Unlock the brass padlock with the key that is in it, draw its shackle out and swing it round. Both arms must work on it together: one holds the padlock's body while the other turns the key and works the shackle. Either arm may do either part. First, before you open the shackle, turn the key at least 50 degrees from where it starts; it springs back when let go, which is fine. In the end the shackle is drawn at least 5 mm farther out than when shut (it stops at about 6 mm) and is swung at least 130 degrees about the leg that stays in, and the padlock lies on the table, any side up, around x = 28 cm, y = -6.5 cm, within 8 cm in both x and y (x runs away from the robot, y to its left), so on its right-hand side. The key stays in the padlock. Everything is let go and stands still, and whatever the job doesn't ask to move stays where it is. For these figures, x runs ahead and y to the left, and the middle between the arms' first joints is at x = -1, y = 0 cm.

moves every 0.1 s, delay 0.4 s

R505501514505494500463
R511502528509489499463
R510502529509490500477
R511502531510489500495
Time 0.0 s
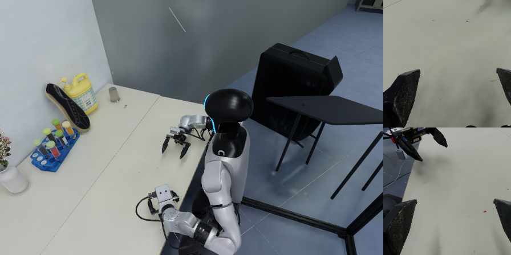C544 R475712421462532413409506542083e539696457 L466719378464547581592503539082e525694321

R512502534512487500500e491476517
R509502529511490500500e493476516
R511503527510490500500
R512503530511488501500
R509501527509491501500
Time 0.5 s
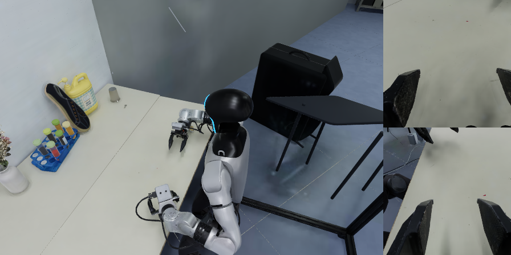C544 R479713432476543413404502528047e537692461 L466719378464547581592503539082e525694321

R511503528510491501500
R513506529512489501500
R514506539517488502500
R516510539517489501500
R517512540519491501500
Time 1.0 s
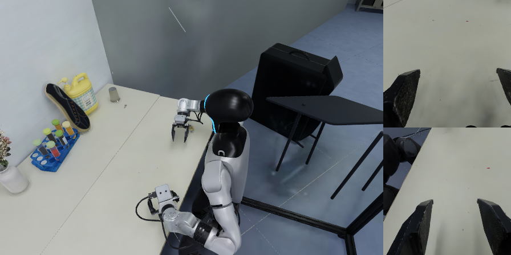C544 R484715445491559420400497509047e531678468 L466719378464547581592503539082e525694321

R518512541520492502500
R515511540522494502500
R513509540524494503500
R512509539524496503500
R511509536524497503500
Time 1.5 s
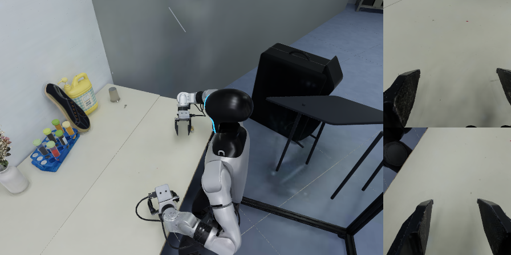C544 R489717459502576435401493489047e525668469 L466719378464547581592503539082e525694321

R507506525516499501500
R506507521515500500500
R504507521515502501500
R505506522516502501500
R503503517511502501500
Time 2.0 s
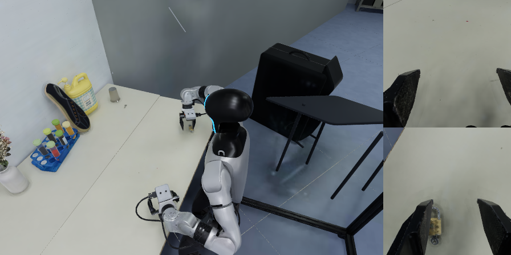C544 R495722474504594465403495477047e528664470 L466719378464547581592503539082e525694321

R502502514509503501500
R501502514509504501500
R502502515510504500500
R502502514509504500500
R502502514509504500500
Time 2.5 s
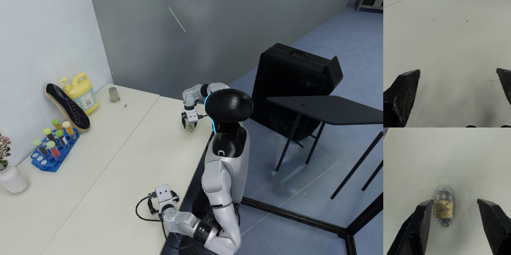C544 R496725479503598480403498477047e530661471 L466719378464547581592503539082e525694321

R502502515509504500500
R502501512507503500500
R502499510504502501500
R502498508503502501500
R502498507502502500500
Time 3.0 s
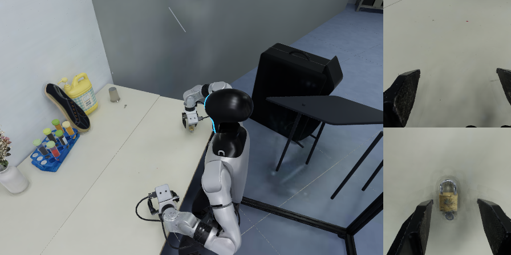C544 R497727482502600491402500479047e532660471 L466719378464547581592503539082e525694321

R502498507502503500500
R501498507
R501499505
R501499504
hold
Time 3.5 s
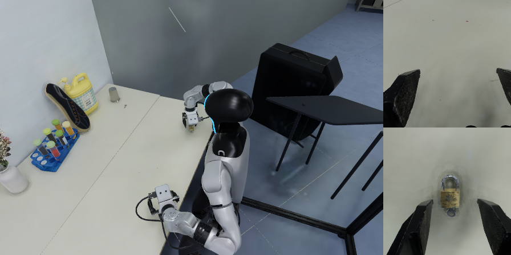C544 R497727484502600494402501480047e533660471 L466719378464547581592503539082e525694321

hold
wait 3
R500510502500498500489
R500520504500497500489
R500519503500498500494
R500512502
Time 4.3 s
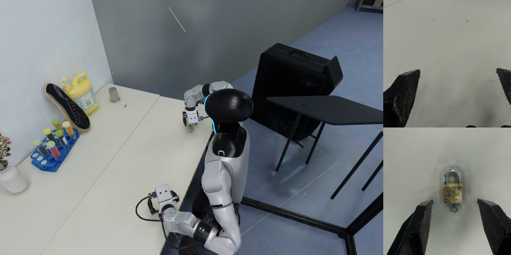C544 R497727485502600496402501482047e533660471 L466719378464547581592503539082e525694321

R500505500
R500503498
R500502498500499500464
R500503498500499499464
R493491491497502502477
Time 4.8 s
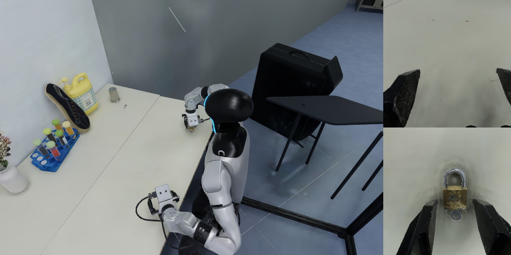C544 R498732487501600496402501481036e531663471 L466719378464547581592503539082e525694321

R485480484495506504477
R477471476492509507477
R481478483494507506490
R480483480494506506490 L496498503502499498460
R474484476494507506490 L493496506504499496460
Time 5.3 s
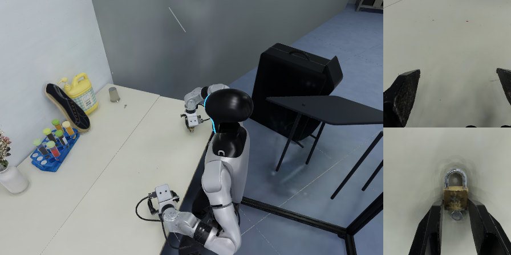C544 R497731486501600496402500482024e531662471 L466719378464547581592503539082e525694321

R468481471493509508490 L490496508506498494460
R476486478494507506490 L493498505504498495474
R475487476494507506490 L493498505504498495487
R471486473493507507490 L492497506505498495500
R466484467492508508490 L490496508506498494500
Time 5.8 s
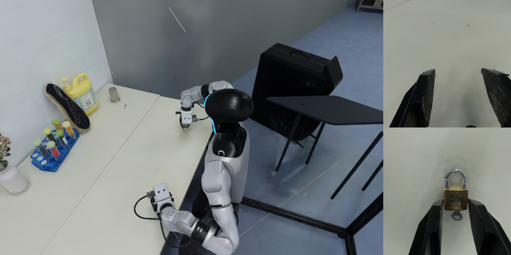C544 R488723478492599488401491494024e533659471 L464718379465545582592500539043e523695322

R474488476494506506490 L493498505505499495500
R474488476494507506490 L493498505505499495500
R470487473493507507490 L492497506505498495500
R466485467492508508490 L490495508506498494500
R474487476494506507490 L493497506504498495500
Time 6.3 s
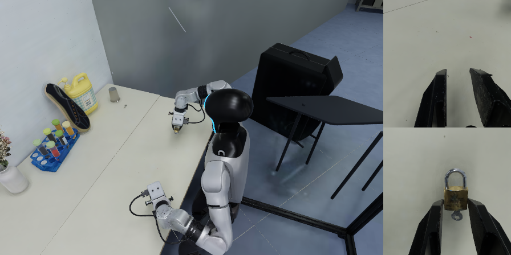C544 R477718467483597482402484508024e530658471 L460716382466541585590490541025e518698324

R474487476495507507490 L492498506504498495500
R470486473494507508490 L491497507505498495500
R466485467493508508490 L489495508506498495500
R475487477495506506490 L493497506504499496500
R475487477495506506490 L493497506504499496500
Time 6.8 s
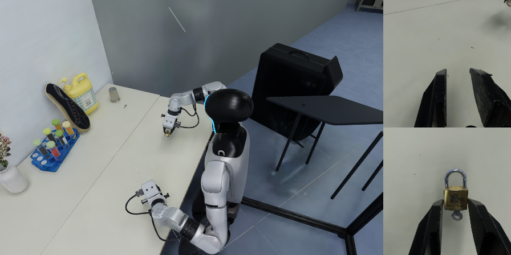C544 R467715458473594478405478522024e525660470 L457715385466538586588481543025e514699326

R471486473494507508490 L491496507505499495500
R466485468493508509490 L489494509507498494500
R475486478495507507490 L492496506505499495500
R474486478495507507490 L492496506504499496500
R470485475494508508490 L491495506505498496500
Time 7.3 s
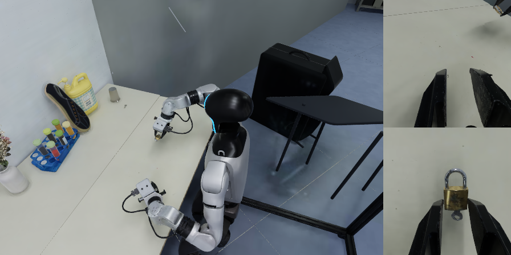C544 R457712449464590475409473532024e518661468 L453713387467534588586473543025e510701329

R466483468493508509490 L489494508506498495500
R474484479495506507490 L492495506505499496500
R474485478495506507490 L491494506505498496500
R471484474494507508490 L490493507505498496500
R466483468493508509490 L488492508506498495500
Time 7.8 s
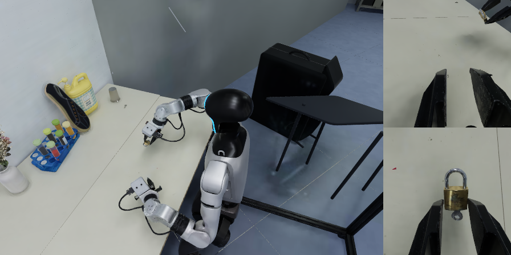C544 R444710436452584473418468547024e509665462 L449712391467529590582461542025e506702332

R474484479495507507490 L490494505504499497500
R474484480495507507490 L491495506505499496500
R471484475495508508490 L490493507506498496500
R467483468493508509490 L488492509507498495500
R475484478495506508490 L491493506505499497500
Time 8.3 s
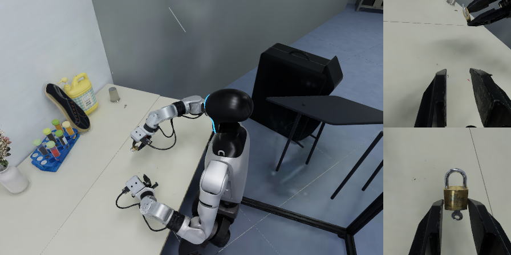C544 R433707426443578473426466558024e501668454 L446710394467525591578453541025e502703336

R486487491482520499490 L489492508506498496500
R493487494468533492490 L486490511508498494500
R498490491456542486490 L482488514510497492500
R500492494454545484490 L482489513510497491500
R500491495454545485490 L483489513510497491500
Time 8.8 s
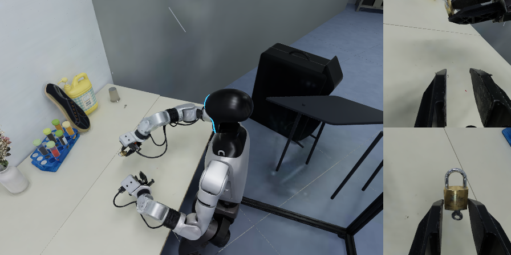C544 R424705419435572475437467570024e495670445 L442709396466521592574446540025e499704339

R499490494453544485490 L483489513510498492500
R498488496456541487490 L484489513510498493500
R496486496462537490490 L485490512509498494500
R496485498470531493490 L488490510508499495500
R495484498482518498490 L492491507505500498500
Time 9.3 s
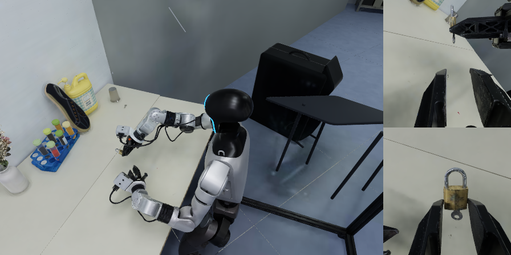C544 R423705418435572477498528596024e494676437 L435706402464512592564432535025e494704345

R495485498486514499490 L494491507504500498500
R496487496486514499490 L494490508504500499500
R496487495484516498490 L493489509505500498500
R496486495484517499490 L493490508505500498500
R496486496484517498490 L493489508505500498500
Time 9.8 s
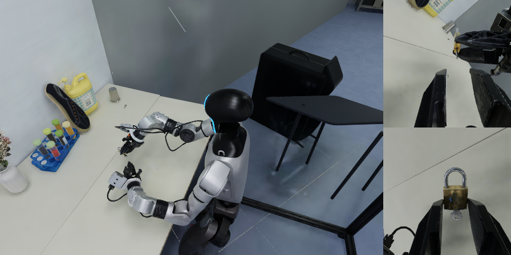C544 R424705419436573475547562563024e495683429 L431705405462507592556423529025e490703350

R496486496488512500490 L495490507504500499500
R496486496495505502490 L497490506503500501500
R496486495500501504490 L499491505
R496486492501498504490 L499491505
R496486492501498505490 L499491504
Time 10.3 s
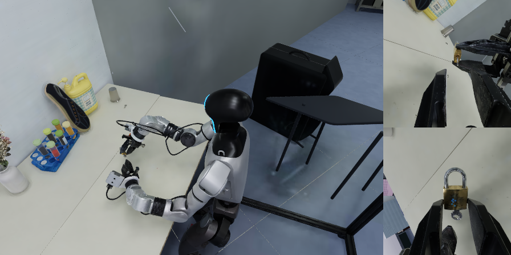C544 R424706419436573474566569531024e496685425 L428704407460504592552419527025e488702352

R496487492502498505490 L500491504
R497488494502498504490 L500493504
R498492495501498503490 L500495503
R499495498 L501497502
R499498499
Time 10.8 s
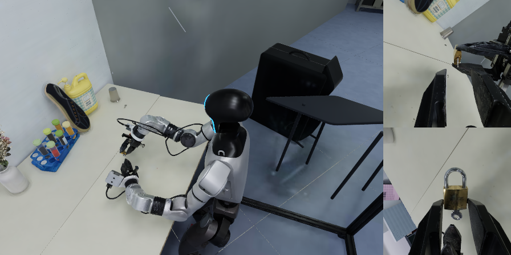C544 R423704419435572474567570525024e496685424 L427703407459503591552418526025e488702353

hold
hold
hold
hold
L497499506500500500490
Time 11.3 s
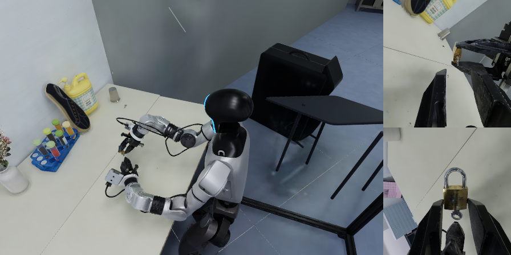C544 R423702417434570474565571527024e496684423 L427701408460502592553419525025e487702354

L494499511500500500490
L494499510499500500494
L494503507
L495503507499499501500
L495502508
L495501507
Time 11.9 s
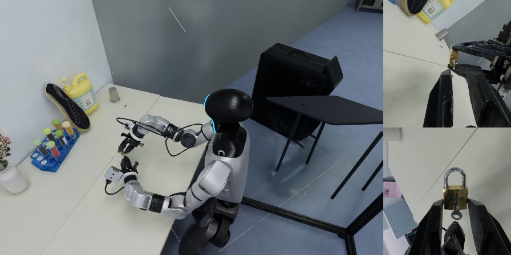C544 R423702417433570474564572527024e496684423 L426700411461501592553419523015e486701355

L496500505
L496501505
L496501506
L497501505
L498501502
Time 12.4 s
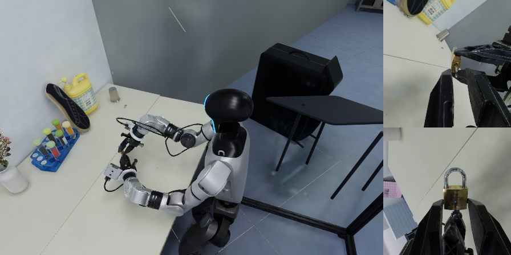C544 R423702417433570474564572527024e496684423 L425700414460501592554419524015e485700357

L499501501
L499501501499500501485
L499500501499500501485
L499500501493500515500
L499499501487501530500
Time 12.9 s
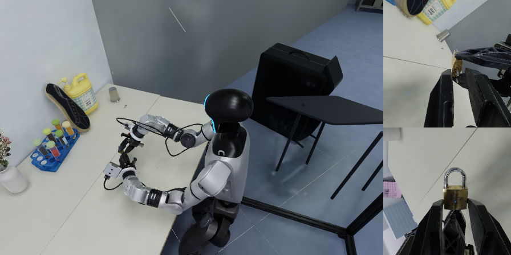C544 R423702417433570474564571527024e496684423 L424701416460501592553419524015e484700358

L499499500479500547500
L500500500475500557500
L500499500474500560499
L499499500474500560499
L500500500483500539499
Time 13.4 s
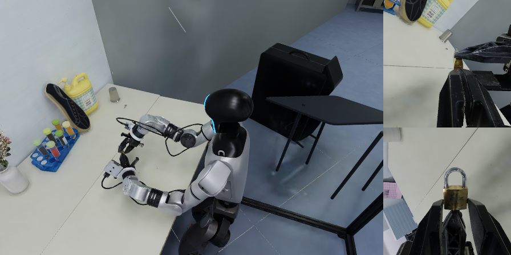C544 R423702418433570474565571527024e496684423 L424701416461501592569435531002e484700357

L500500500492500519499
L499500499498499505499
hold
hold
hold
